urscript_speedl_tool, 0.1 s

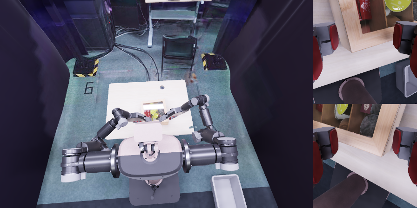R 77 1370 575, -44 89 6, 85 40 35, 91. L -94 1375 553, 40 90 19, 91 -39 -9, 90. Camera 1466, 0 88 47, 100 0 0

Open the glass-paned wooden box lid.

speedl(in_tool([-0.006, -0.035, 0.023, 0.00, 0.00, 0.00]), a=5) # right
rq_move(38) # right
speedl(in_tool([0.002, 0.015, 0.010, -0.01, 0.00, 0.03]), a=5) # left
rq_move(38) # left
